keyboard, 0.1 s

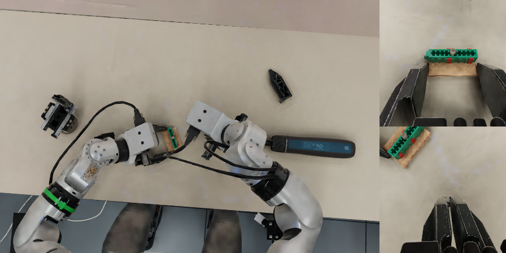R 42 977 171, -38 91 18, 50 3 87, 4. L -50 1001 163, 81 53 25, 31 -1 -95, 49. Camera 1010, 0 98 19, 100 0 0

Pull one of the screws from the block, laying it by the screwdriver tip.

R> d1 f3 x4 L> x42
